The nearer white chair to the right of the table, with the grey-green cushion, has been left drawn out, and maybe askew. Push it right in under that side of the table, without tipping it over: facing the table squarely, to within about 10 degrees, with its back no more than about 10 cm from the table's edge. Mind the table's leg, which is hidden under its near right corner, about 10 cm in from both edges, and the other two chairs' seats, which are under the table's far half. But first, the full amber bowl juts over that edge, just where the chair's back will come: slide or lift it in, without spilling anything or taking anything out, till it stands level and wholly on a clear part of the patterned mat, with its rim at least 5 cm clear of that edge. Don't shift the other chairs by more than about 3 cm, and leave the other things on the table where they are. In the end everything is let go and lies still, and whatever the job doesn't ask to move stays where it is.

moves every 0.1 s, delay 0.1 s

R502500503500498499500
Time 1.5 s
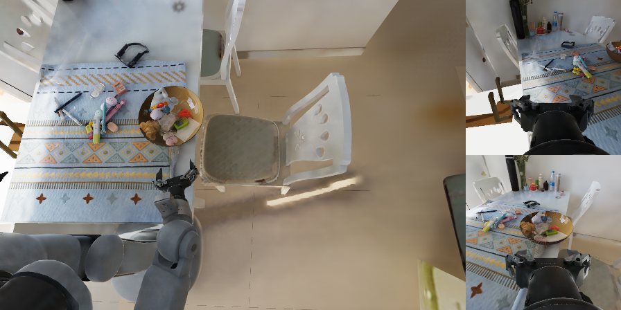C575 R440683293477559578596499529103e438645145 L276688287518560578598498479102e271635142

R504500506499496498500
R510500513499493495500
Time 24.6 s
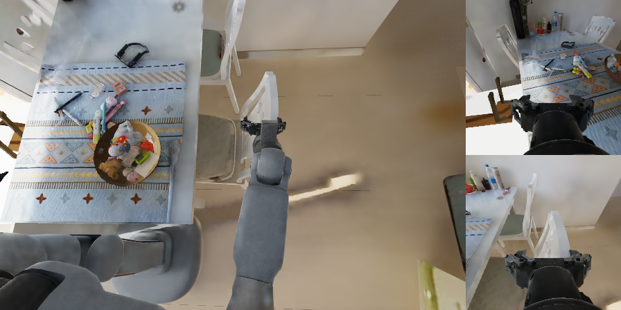C575 R515682335501566575600502496103e498604193 L276688287518560578598498479102e271635142

R488496504
R486497504
R484497504
R480497505
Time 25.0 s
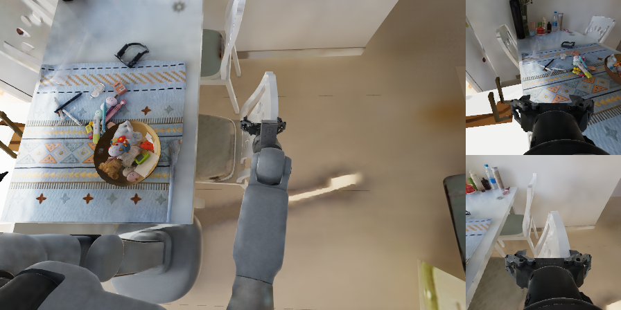C575 R515682335502566575600502496103e498604193 L276688287518560578598498479102e271635142

R475497505501498502500
R469497506501498502500
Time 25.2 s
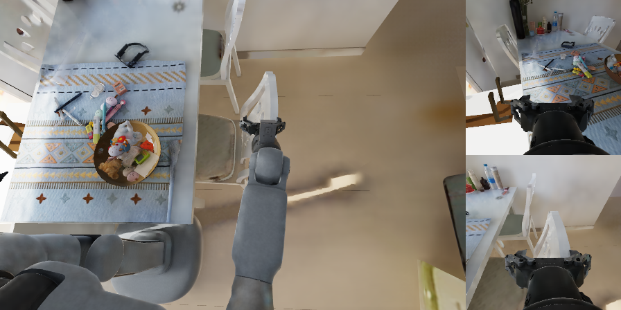C575 R514682336503566575600501494103e498604193 L276688287518560578598498479102e271635142

R465497505501497503500
R463497505501496503500
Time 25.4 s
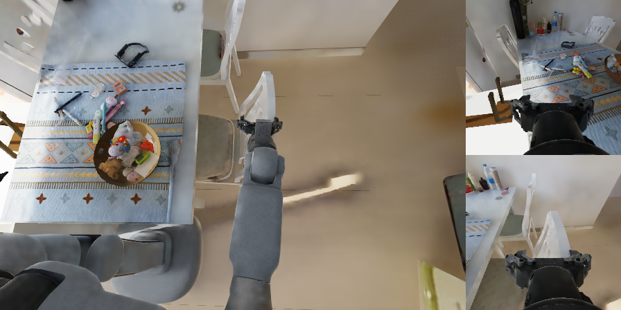C575 R510682336503566575600502494103e498604193 L276688287518560578598498479102e271635142

R464497504500496502500
R466497504500497502500
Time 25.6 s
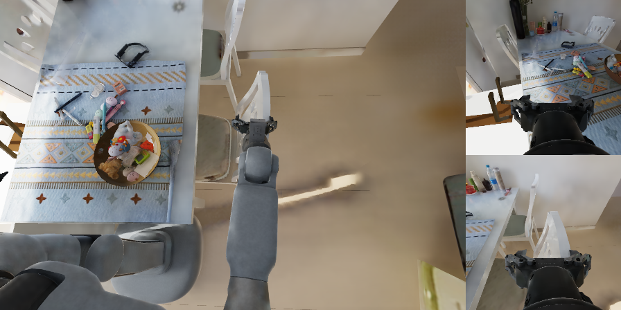C575 R507682337503566575600502495103e498604193 L276688287518560578598498479102e271635142

R466497504501497502500
R465497504501496502500
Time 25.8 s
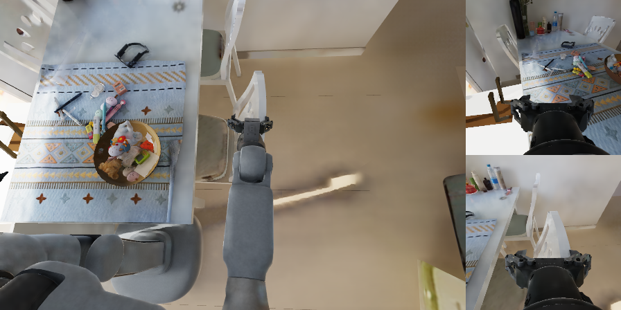C575 R504682337503566575600502494103e498604193 L276688287518560578598498479102e271635142

R463497504501496502500
R463497504500496502500
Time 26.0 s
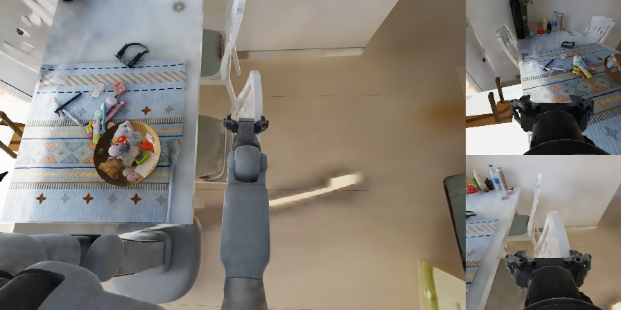C575 R500682337503566575600502495103e498604193 L276688287518560578598498479102e271635142

R463497504500496502500
R464497503501496502500
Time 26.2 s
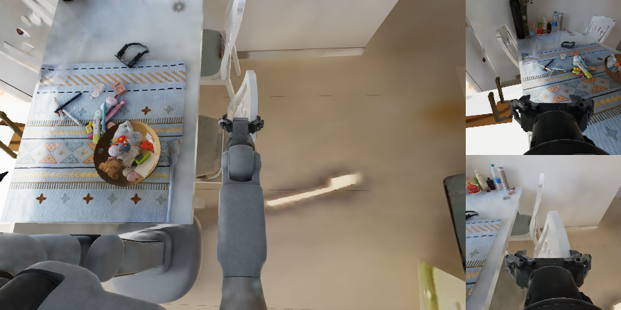C575 R496682338502566575600502495103e498604194 L276688287518560578598498479102e271635142

R464497503501496502500
R465497503500497502500
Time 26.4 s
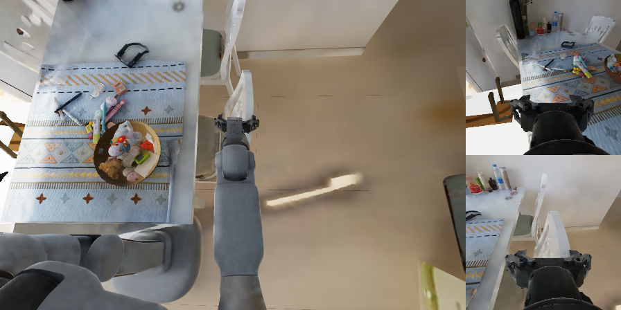C575 R492682338502566575600502496103e498604194 L276688287518560578598498479102e271635142

R464497503500496502500
R463497502501496502500
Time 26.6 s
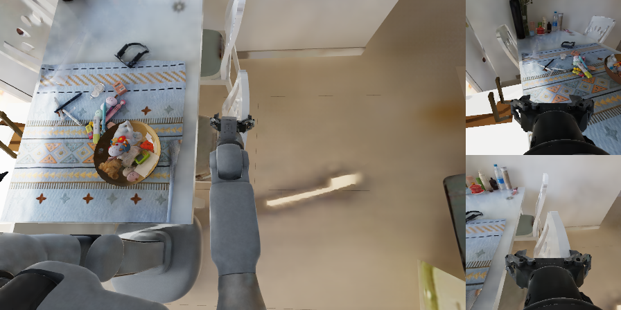C575 R489682338502566575600502496103e499603195 L276688287518560578598498479102e271635142

R463497502501496502500
R464497502500496502500
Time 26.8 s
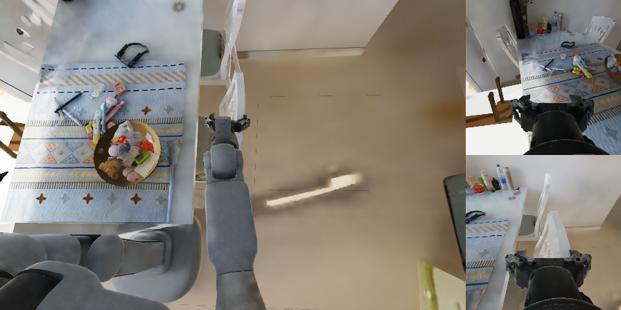C575 R484682339502566575600502496103e499603196 L276688287518560578598498479102e271635142

R465497502500496502500
R465497502501496502500
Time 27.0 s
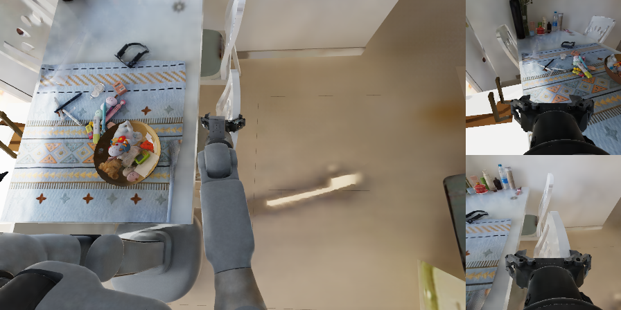C575 R481682339501566575600502496103e499602198 L276688287518560578598498479102e271635142

R465497502501497502500
R464497501500497502500
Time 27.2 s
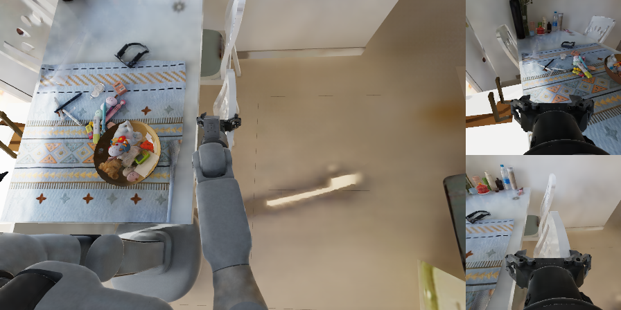C575 R477682339502566575600502496103e500601199 L276688287518560578598498479102e271635142

R464497501500496502500
R463497501500496502500
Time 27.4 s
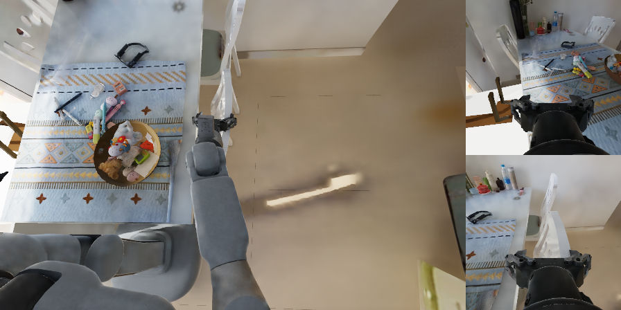C575 R473682340501566575600502496103e500600201 L276688287518560578598498479102e271635142

R465498500500496502500
R465498500500496502500
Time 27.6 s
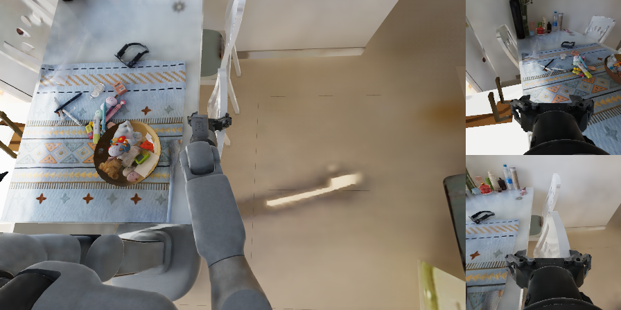C575 R469682340501566575600502497103e500599204 L276688287518560578598498479102e271635142

R466498499500496502500
R467498499500496501500
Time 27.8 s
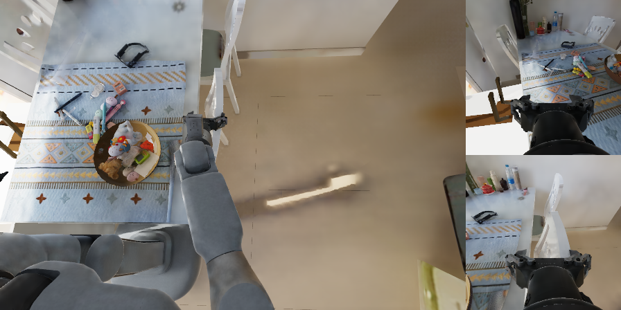C575 R465682341500566575600503497103e501598206 L276688287518560578598498479102e271635142

R468498499500497501500
R470498499500497502500
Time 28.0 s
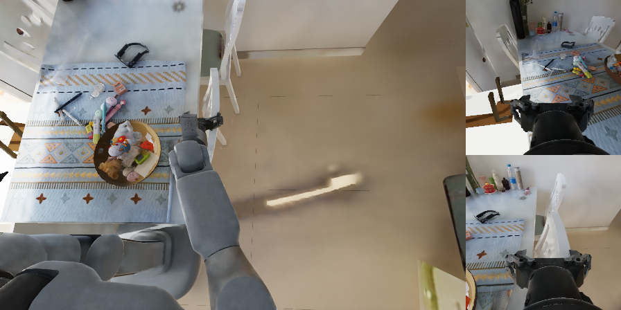C575 R462682341501566575600502497103e501597209 L276688287518560578598498479102e271635142

R472497498500496502500
R477497498500496502500
